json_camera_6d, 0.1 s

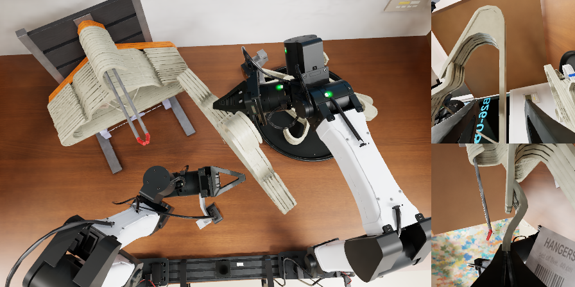R 7 -77 608, -95 12 27, 30 44 85, 4. L 55 80 693, 99 -12 -5, 6 8 100, 46. Camera 900, -1 -36 -93
{"right": {"position": [0.007, -0.077, 0.608], "rotation": [0.022, -0.890, 0.455, 0.296, 0.440, 0.848], "gripper": 0.004}, "left": {"position": [0.055, 0.080, 0.693], "rotation": [0.117, 0.990, -0.081, 0.056, 0.075, 0.996], "gripper": 0.046}}

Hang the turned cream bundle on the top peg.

{"right": {"position": [0.007, -0.077, 0.608], "rotation": [0.022, -0.890, 0.455, 0.296, 0.441, 0.847], "gripper": 0.000}, "left": {"position": [0.070, 0.072, 0.694], "rotation": [0.154, 0.985, -0.083, 0.054, 0.076, 0.996], "gripper": 0.046}}
